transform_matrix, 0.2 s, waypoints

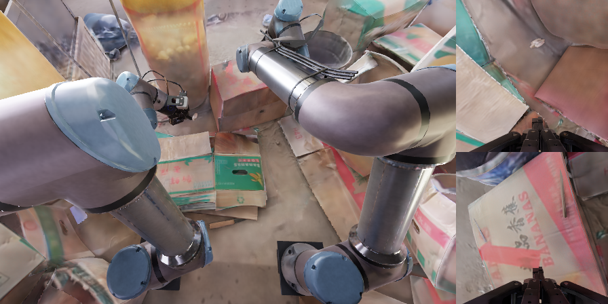R 809 -126 339, 35 11 -93, -94 3 -35, 0. L 578 203 246, 21 -45 -87, 76 -48 43, 0. Camera 82 0 945, 42 3 -91, 3 -100 -1
right matrix: 0.009 -0.937 0.350 0.809 -0.993 0.032 0.110 -0.126 -0.114 -0.348 -0.930 0.339; gripper: 0.000
left matrix: 0.611 0.763 0.209 0.578 0.753 -0.480 -0.449 0.203 -0.243 0.432 -0.869 0.246; gripper: 0.000

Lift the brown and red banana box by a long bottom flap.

right matrix: 0.012 -0.935 0.354 0.812 -0.994 0.029 0.108 -0.126 -0.112 -0.353 -0.929 0.339
left matrix: 0.624 0.754 0.205 0.594 0.737 -0.481 -0.475 0.189 -0.260 0.447 -0.856 0.233
